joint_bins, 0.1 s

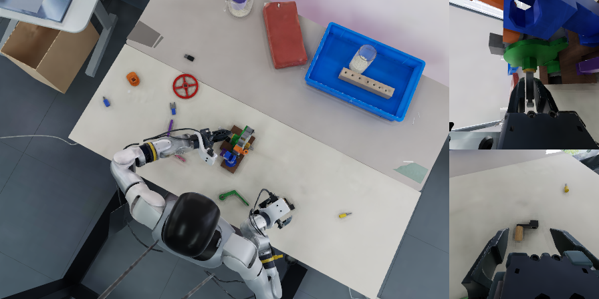R joints 22 -43 19 -49 62 19 -78, 180 -227 45, 62 -46 -63, -55 -83 8, 70. L joints -37 55 -59 -1 23 -9 5, 324 38 77, 62 -74 -27, -32 7 -95, 12. Camera 49 -72 1468, 16 7 -98, 40 -91 0

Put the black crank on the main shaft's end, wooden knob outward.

123 133 129 136 127 127 128 218 128 128 128 128 128 128 128 0
